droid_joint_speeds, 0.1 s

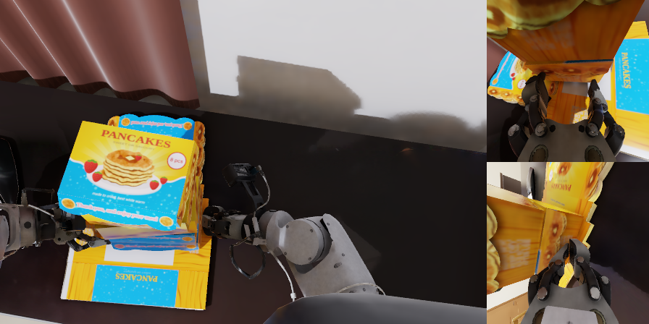R joints -64 -99 60 -52 -41 -16 45, 368 180 38, 12 85 -52, 36 -52 -77, 0. L joints 60 -46 -40 -28 114 -32 78, 338 359 43, 31 -85 -43, -95 -27 -17, 75. Camera 171 68 1066, 31 5 -95, 16 -99 0

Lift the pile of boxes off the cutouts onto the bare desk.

[-0.09, 0.06, 0.01, -0.33, 0.02, 0.16, 0.20, 0.98, 0.09, 0.18, 0.07, -0.36, -0.21, -0.07, -0.08, 0.38]
